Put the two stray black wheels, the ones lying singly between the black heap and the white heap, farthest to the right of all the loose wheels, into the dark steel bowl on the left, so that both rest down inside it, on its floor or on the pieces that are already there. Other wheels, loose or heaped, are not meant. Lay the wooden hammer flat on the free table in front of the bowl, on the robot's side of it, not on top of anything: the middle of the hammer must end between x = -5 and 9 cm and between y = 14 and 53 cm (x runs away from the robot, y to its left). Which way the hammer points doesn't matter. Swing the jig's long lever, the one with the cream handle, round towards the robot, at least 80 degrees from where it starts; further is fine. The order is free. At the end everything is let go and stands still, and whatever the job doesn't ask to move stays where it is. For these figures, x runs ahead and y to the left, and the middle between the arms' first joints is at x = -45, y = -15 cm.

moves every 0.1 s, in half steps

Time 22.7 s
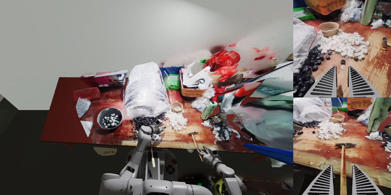C552 R617814364485565575598500519050e613753217 L547819414558564550565501424030e463780303

L504498500
L504498500
hold
hold
L515512513
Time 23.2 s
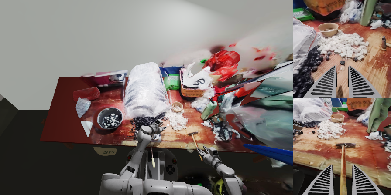C552 R617814364485565575598500519050e613753217 L548819415559564550564501424030e463780304

L530526524
L540532531
L542534533
L534530526e506486526
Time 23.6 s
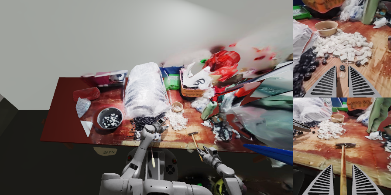C552 R617814364485565575598500519050e613753217 L554825420559564550565501424030e467778307

L523524518e495490522
L505520514
L503514508
L502506504500502500479
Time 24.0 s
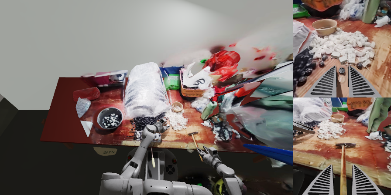C552 R617814364485565575598500519050e613753217 L557829422559563550564501423024e467777310

L500502502500500500479
L498502502500500500491
L498502500500500500495
L498502500500500500495
L498502500500500500495
L500502500500500500504
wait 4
L491474493
